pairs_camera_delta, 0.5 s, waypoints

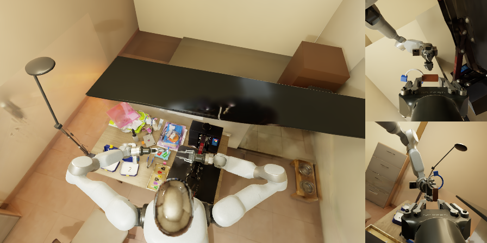R -36 224 1210, -98 -15 8, 16 -98 14, 29. L -103 200 1216, 100 -3 -4, 5 14 99, 43. Camera 1455, 1 -56 -83

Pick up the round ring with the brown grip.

R: position x=-10 y=-11 z=+5 rotation rx=+1.0 ry=-1.1 rz=-0.2 grip=+1 | L: rotation rx=+0.0 ry=+0.1 rz=+0.0 grip=-12
